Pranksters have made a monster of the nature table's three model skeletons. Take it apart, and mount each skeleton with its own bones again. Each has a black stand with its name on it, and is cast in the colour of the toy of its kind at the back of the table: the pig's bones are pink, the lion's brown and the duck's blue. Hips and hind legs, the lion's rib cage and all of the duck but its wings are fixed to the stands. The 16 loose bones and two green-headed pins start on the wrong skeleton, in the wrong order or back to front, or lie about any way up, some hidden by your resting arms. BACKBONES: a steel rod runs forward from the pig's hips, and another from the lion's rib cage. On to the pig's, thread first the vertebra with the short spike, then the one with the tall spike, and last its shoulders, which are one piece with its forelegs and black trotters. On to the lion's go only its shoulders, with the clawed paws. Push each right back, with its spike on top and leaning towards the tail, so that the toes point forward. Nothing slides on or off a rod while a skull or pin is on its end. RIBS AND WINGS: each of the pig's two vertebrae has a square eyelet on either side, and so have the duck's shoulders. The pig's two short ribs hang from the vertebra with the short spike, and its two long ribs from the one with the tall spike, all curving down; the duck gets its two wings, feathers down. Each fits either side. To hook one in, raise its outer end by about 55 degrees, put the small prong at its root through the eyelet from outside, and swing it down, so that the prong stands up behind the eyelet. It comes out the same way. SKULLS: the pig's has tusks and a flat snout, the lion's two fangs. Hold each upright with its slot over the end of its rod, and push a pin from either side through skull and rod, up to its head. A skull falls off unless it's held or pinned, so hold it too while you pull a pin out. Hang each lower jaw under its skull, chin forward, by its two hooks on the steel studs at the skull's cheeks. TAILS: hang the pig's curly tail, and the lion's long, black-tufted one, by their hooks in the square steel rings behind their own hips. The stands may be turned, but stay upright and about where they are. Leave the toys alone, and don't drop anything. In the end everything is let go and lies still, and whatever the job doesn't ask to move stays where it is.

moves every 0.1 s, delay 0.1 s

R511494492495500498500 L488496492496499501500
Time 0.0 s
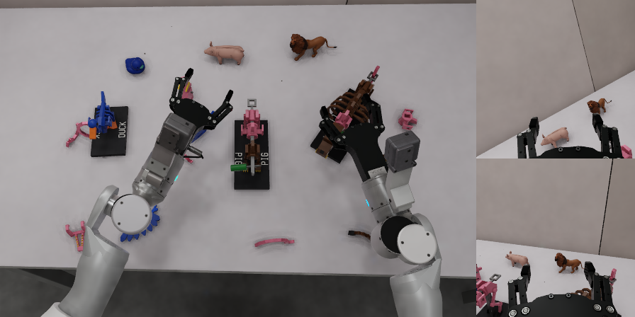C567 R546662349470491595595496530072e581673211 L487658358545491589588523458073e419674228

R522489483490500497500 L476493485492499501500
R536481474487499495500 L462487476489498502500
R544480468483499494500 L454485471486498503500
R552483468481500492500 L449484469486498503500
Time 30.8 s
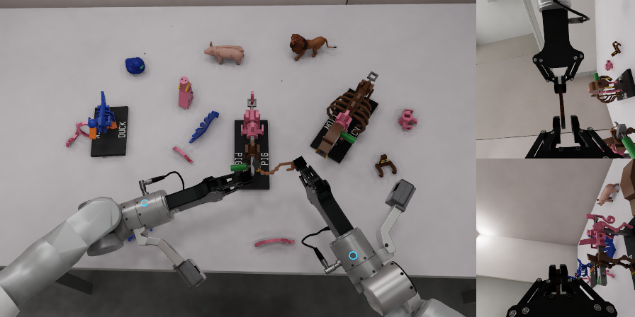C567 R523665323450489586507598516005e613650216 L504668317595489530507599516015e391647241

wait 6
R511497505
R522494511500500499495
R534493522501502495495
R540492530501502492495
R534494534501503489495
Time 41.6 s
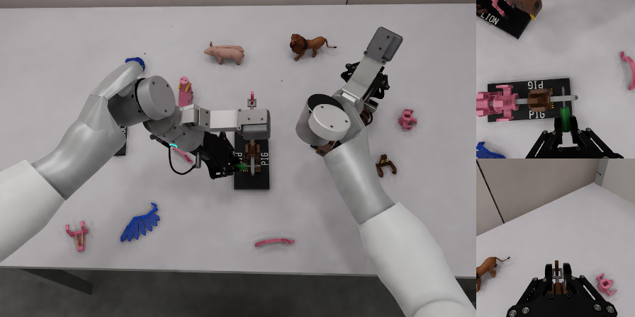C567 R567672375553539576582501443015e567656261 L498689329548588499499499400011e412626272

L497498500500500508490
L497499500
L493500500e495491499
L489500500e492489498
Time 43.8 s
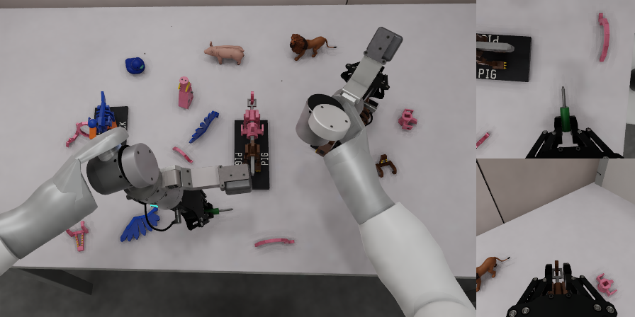C567 R567672375553539576582501443015e567656261 L485700309538592506514501401011e395628259

L500513496
L500514499
L500515499
L501514499
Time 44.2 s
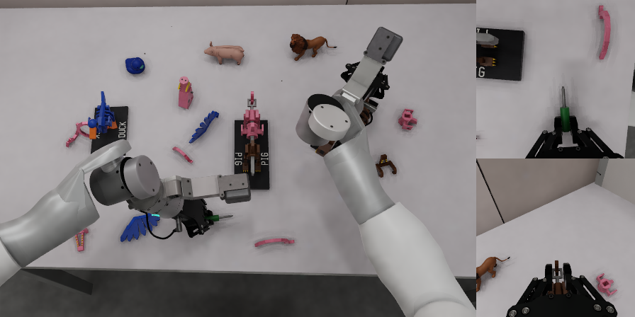C567 R567672375553539576582501443015e567656261 L484705308538592506514500401011e395630258

L500512499
L500507499
L501503499
hold
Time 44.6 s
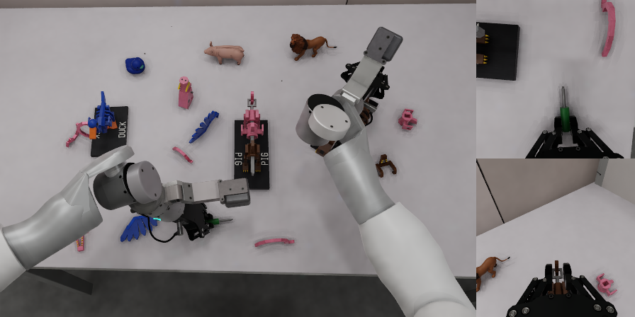C567 R567672375553539576582501443015e567656261 L484709307538592506514500401011e395632258

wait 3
L500500501500500500514
L500500501500499500510
L500500500500499500507
hold
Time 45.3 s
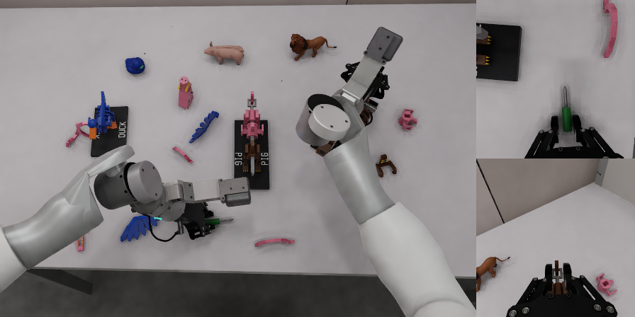C567 R567672375553539576582501443015e567656261 L484709308538592506515501401020e395632258

hold
hold
L495490498
L491480497
L490475505502498497500
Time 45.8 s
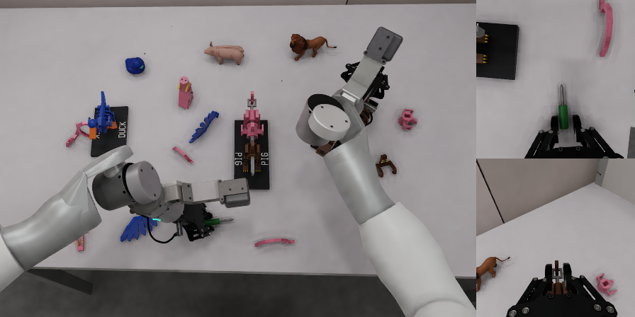C567 R567672375553539576582501443015e567656261 L483707307538592505515500401020e394631257

L490475511504496495500
L491480522507490489494
L493484530510486484494
L489489533511484483500
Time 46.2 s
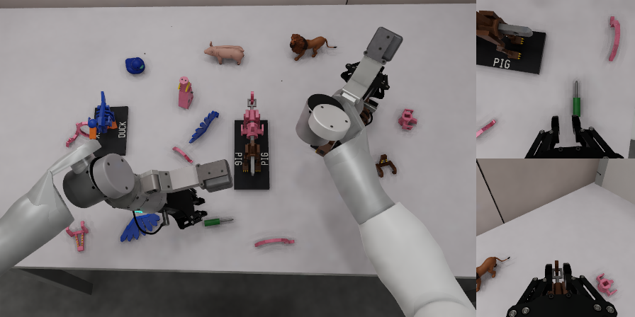C567 R567672375553539576582501443015e567656261 L481698313548586516525504403017e388630251

L490489534511484482500
L489494534511483482500
L488498535511482482500
L488504533511483482500
